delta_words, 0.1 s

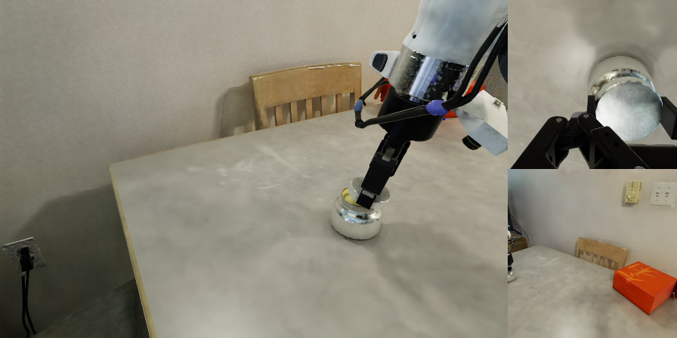R 185 278 399, -16 98 10, -55 0 -83, 62. Camera 353, 0 51 86, 100 1 0

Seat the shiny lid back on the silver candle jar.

R left 8 down 6 away 4 tipaway 0 close 40
